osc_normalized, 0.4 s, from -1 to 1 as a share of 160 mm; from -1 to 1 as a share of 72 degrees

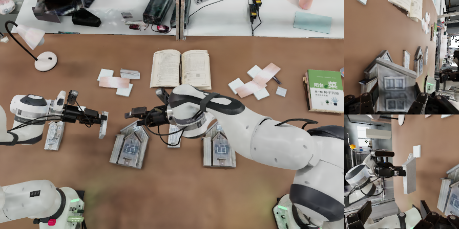R 328 195 260, -2 93 -37, 1 -37 -93, 87. L 361 345 160, 2 -87 -49, 0 -49 87, 63. Camera 1 4 1129, 38 2 -93, 3 -100 -1

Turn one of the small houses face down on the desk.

[0.000, 0.000, 0.000, 0.000, 0.000, 0.000, -0.99, 0.006, -0.189, 0.154, -0.220, 0.001, 0.004, 0.47]
